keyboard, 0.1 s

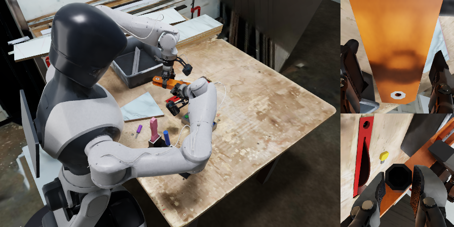R 25 867 965, -46 61 65, -60 -75 28, 29. L -22 866 1040, -7 99 -10, -25 -11 -96, 74. Camera 1037, 0 73 69, 100 0 0

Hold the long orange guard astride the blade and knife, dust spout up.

R> x29 L> a1 r13 w2
